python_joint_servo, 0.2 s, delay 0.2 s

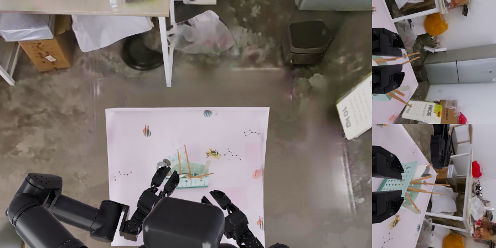R joints 54 -29 11 -144 -4 10 5, 268 -77 217, 77 54 -34, 57 -82 0, 21. L joints 99 129 33 -128 38 -31 71, 349 62 254, 86 -48 -18, -50 -86 -9, 15. Camera 0 -6 1359, 44 1 -90, 0 -100 -1
right.servo_j([0.939, -0.512, 0.189, -2.513, -0.067, 0.180, 0.083])
right.gripper.move(0.021)
left.servo_j([1.736, 2.260, 0.574, -2.239, 0.659, -0.536, 1.237])
left.gripper.move(0.015)

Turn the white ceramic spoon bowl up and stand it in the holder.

right.servo_j([0.602, -0.530, -0.042, -2.706, -0.472, 0.886, 0.252])
right.gripper.move(0.022)
left.servo_j([1.747, 2.126, 0.486, -2.320, 0.581, -0.522, 1.161])
left.gripper.move(0.016)
